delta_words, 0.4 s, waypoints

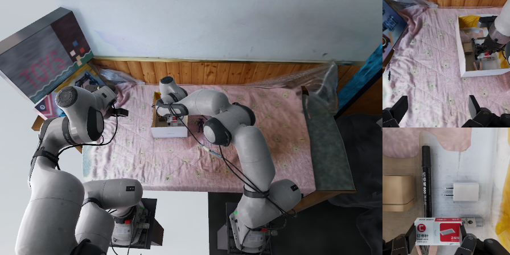R -122 1097 779, 1 100 -1, 100 -1 5, 62. L -345 759 563, 5 88 47, 100 -4 -5, 89. Camera 1157, 1 84 55, 100 -1 0

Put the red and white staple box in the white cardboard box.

R left 1 down 16 away 1 tipaway 0 close 40 L open 1
